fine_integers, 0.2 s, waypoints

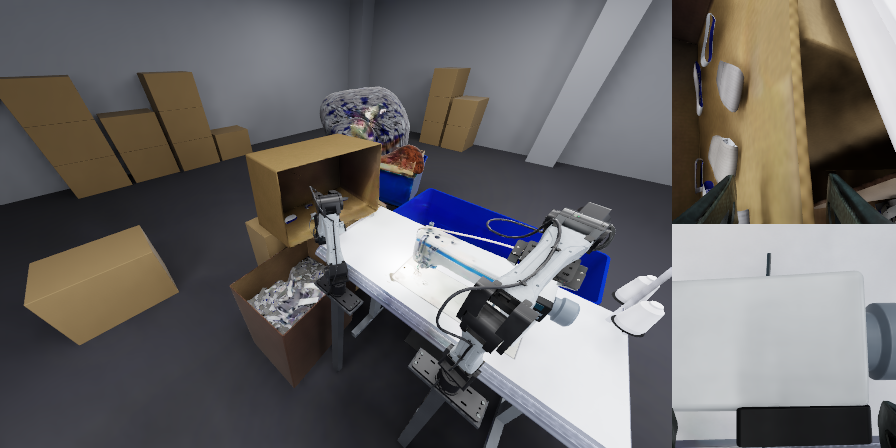R 277 -271 313, 49 0 -87, 1 -100 0, 98. L 264 550 29, 78 47 -40, -12 -52 -85, 45. Camera -417 -184 792, 56 57 -60, 71 -70 0
27748,-27137,31315,30370,122,8008,9820,26428,54989,2884,-20003,6544,-8945,4530

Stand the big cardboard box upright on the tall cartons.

27743,-27130,31334,30370,124,8015,9820,26791,55601,3371,-19827,6717,-8894,4576
